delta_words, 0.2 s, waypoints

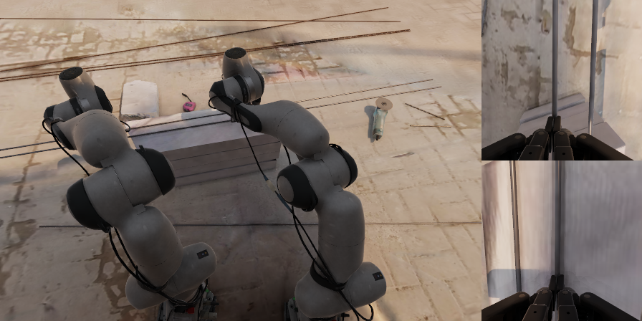R -14 891 828, -2 100 10, 23 10 -97, 5. L -500 893 715, -3 99 10, -23 -10 97, 5. Camera 1209, 2 82 57, 100 -2 0

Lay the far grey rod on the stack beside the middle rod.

R right 1 down 2 tipaway 0 close 3 L tipaway 0 close 3
